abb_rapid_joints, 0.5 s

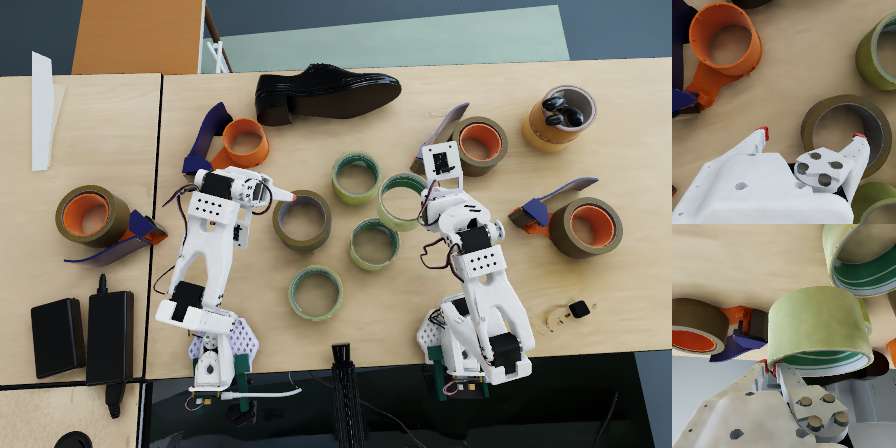R joints -16 -43 30 60 87, 205 -144 127, 65 9 -75, -14 99 -1, 3. L joints 15 1 -15 83 -87, 231 118 110, 33 -9 -94, -31 -95 -2, 67. Camera 6 14 696, 26 -3 -96, -5 -100 2
T_ROB_R: MoveAbsJ [-16.2,-43.4,30.4,59.9,87.5], vmax, fine, tool0;
T_ROB_R: g_MoveTo 3.3;
T_ROB_L: MoveAbsJ [15.3,0.9,-14.5,82.9,-87.4], vmax, fine, tool0;
T_ROB_L: g_MoveTo 67.2;

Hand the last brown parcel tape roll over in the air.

T_ROB_R: g_MoveTo 0.0;
T_ROB_L: MoveAbsJ [29.6,-3.2,-4.3,78.4,-86.7], vmax, fine, tool0;
T_ROB_L: g_MoveTo 68.1;
